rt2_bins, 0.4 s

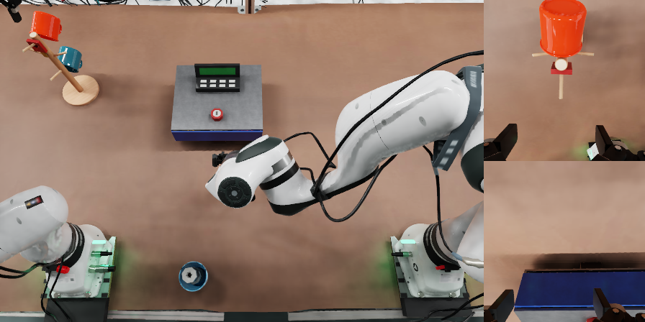R 266 40 128, 56 -1 -83, 1 100 -1, 89. L 536 649 402, -29 5 -96, -16 -99 -1, 89. Camera -99 22 1033, 36 1 -93, 0 -100 -1

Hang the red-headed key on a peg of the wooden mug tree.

0 128 128 128 128 128 128 1 129 128 128 128 128 128 0
